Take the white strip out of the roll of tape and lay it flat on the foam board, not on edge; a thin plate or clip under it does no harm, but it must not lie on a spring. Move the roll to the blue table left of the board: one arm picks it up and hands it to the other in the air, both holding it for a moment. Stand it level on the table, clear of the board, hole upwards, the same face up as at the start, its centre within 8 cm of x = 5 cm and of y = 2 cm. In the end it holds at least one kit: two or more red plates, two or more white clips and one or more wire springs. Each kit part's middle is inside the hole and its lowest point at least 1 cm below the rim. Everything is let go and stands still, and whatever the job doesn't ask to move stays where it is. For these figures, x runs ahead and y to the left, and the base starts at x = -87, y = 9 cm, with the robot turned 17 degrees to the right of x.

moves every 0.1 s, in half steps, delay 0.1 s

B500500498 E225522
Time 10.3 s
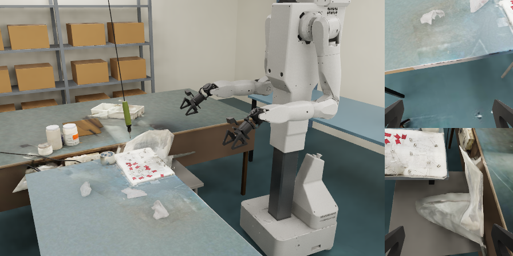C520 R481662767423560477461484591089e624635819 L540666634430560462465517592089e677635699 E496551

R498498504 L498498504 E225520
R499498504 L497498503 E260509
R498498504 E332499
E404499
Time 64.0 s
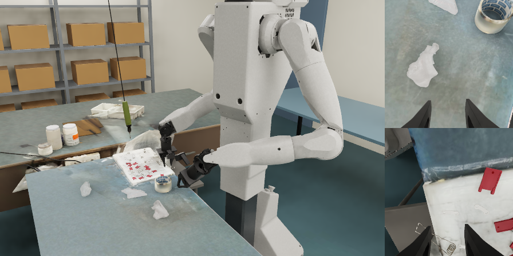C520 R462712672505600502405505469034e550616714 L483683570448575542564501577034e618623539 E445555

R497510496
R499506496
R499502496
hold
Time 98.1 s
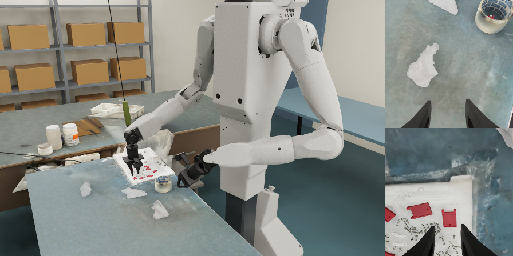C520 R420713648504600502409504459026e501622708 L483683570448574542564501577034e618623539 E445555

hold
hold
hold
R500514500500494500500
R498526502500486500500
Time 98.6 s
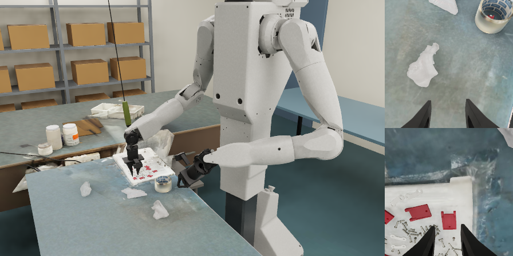C520 R420714648503600502409504458026e501623708 L483683570448574542564501577034e618623539 E445555

R498528502500490500500
R497522505
R496510503
R494504501
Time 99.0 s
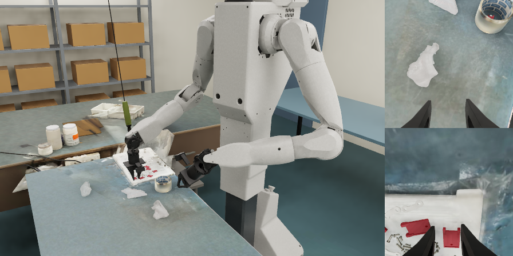C520 R421719648504600502412505453026e500623706 L483683570448574542564501577034e618623539 E445555

R494502503500500502473
R495500505500498500473
R499502506502500500485
R499500504502500500485
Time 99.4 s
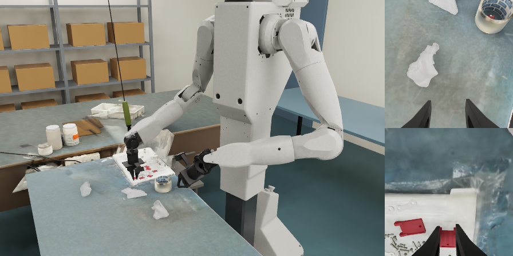C520 R420719648503600501412503453016e499623706 L483683570448574542564501577034e618623539 E445555

R501500504502500500485
R501484504
R502470502
R504438499
R505412495
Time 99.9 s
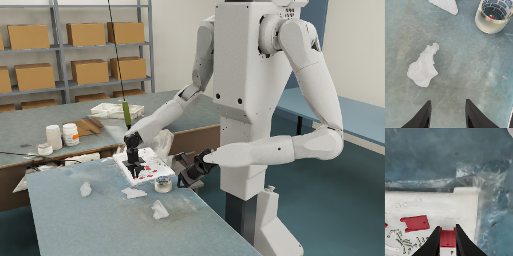C520 R421716647504600502412505452016e500623707 L483683570448574542564501577034e618623539 E445555

R528432485496498501490
R550464471492494499490
R569482464491492495490e525490526
R557496474495494495490e515492518
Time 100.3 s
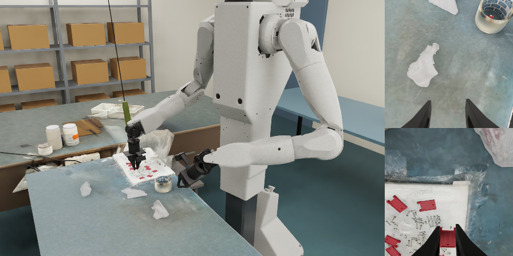C520 R425704644503600499414502450016e502620713 L483683570448574542564501577034e618623539 E445555

R549498480495494497490
R548492472492496499490
R561494463491494497490
R548496470493496497490
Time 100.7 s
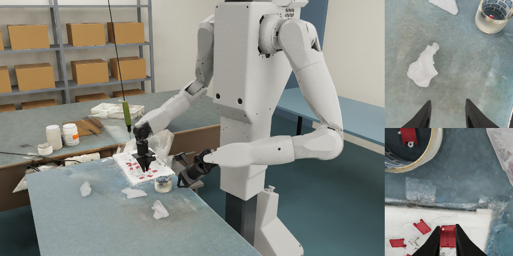C520 R437704640507600496416503446016e507619716 L483683570448574542564501577034e618623539 E445555

R550500471493494497490
R554496469493494497490
R556496468493494497490
R552496469493494497490e513496508
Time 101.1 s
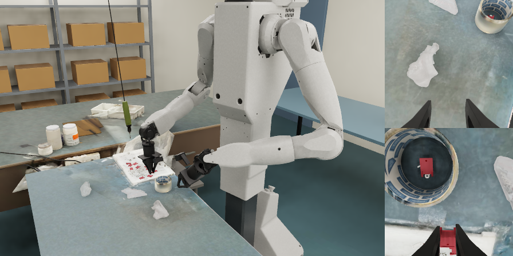C520 R446704634509599492418502443016e511620716 L483683570448574542564501577034e618623539 E445555

R541498477494496499490e510494509
R530496485
R520496488498498500490
R516496487
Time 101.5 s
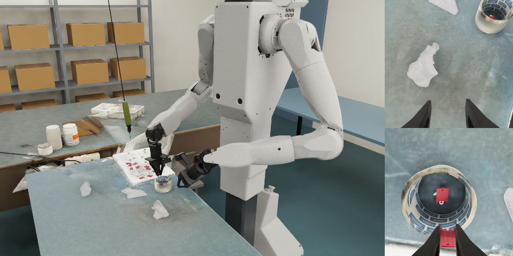C520 R455704629510599489420502440016e514619717 L483683570448574542564501577034e618623539 E445555

R514496487498498498490
R514496489
R514496489498498500490
R516496487496498501490
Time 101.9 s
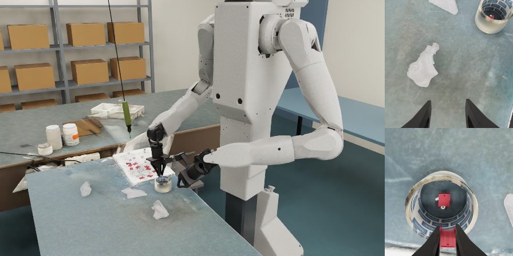C520 R456704628511599488421501439016e514619717 L483683570448574542564501577034e618623539 E445555

R516496489
R509498494
R506498497
R502498498
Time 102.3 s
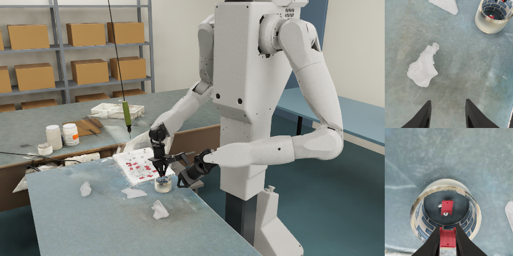C520 R459704627511599487421501438016e516619717 L483683570448574542564501577034e618623539 E445555

R500496498
R499496496
R500498498
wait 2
R504514497
R510530498
R512542496
R508552501
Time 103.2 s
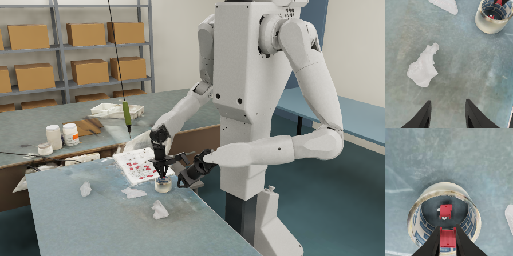C520 R460706626510599486421499439016e516620716 L483683570448574542564501577034e618623539 E445555

R502548500
R495538497
R495520497500500498514
R497506496500498498508
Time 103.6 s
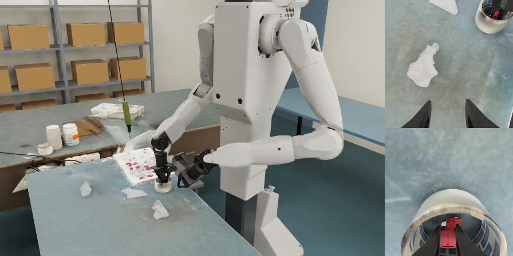C520 R461715627511599487421501439016e517621714 L483683570448574542564501577034e618623539 E445555

R500500498500498500506
hold
hold
hold
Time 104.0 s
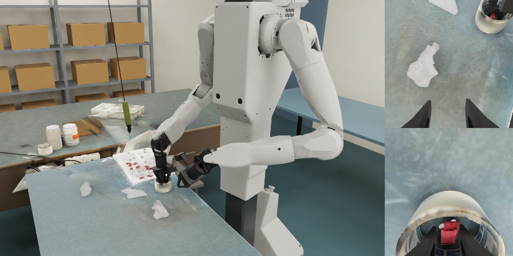C520 R461716626511599487421500439023e517622713 L483683570448574542564501577034e618623539 E445555

R500470500
R500440500
R483422519502498502505
R458424550505498507505
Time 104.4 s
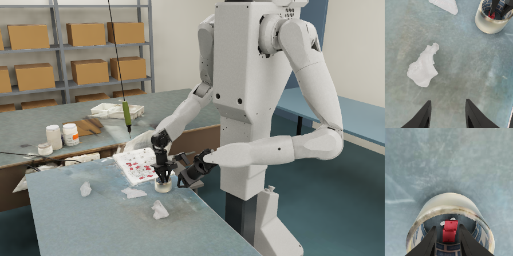C520 R461709625512598486422501437024e516621715 L483683570448574542564501577034e618623539 E445555

R448456567510498509500e461460555
R453486573511498506500e461464547
R457502570511496506500
R470502548507496505500
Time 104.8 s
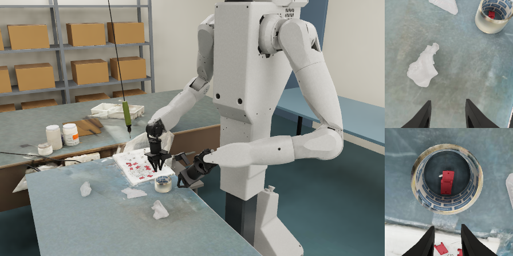C520 R450701638506600493423500436027e510614724 L483683570448574542564501577034e618623539 E445555

R470500548507496505500
R462498553507496505500
R454498565509496507500
R460500553507498507500
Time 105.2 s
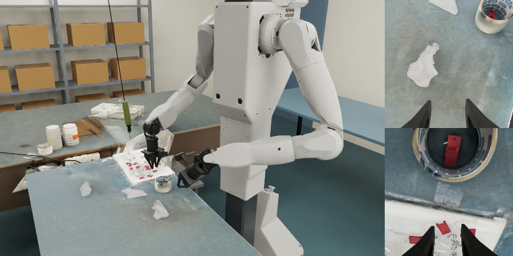C520 R445701646504600497425501434027e507611728 L483683570448574542564501577034e618623539 E445555

R466500548507496505500
R462498553509496505500e474472525
R456500564509496507500e470468527
R462498553507496507500
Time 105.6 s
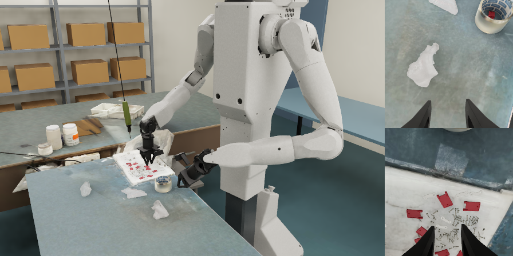C520 R437701658499600503426501432027e503606732 L483683570448574542564501577034e618623539 E445555

R462496551507496505500
R460498553507496505500
R458500562509496507500
R466500552509498505500
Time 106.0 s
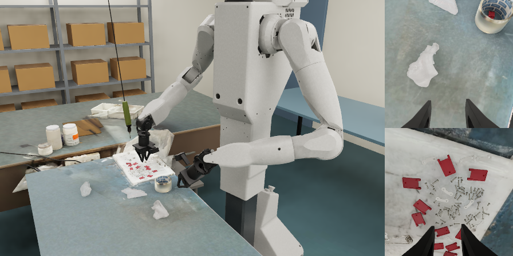C520 R429701667495600507428501431027e500602736 L483683570448574542564501577034e618623539 E445555

R464496551507496507500
R458498554507494507500
R454498565509496507500
R464498553509498505500
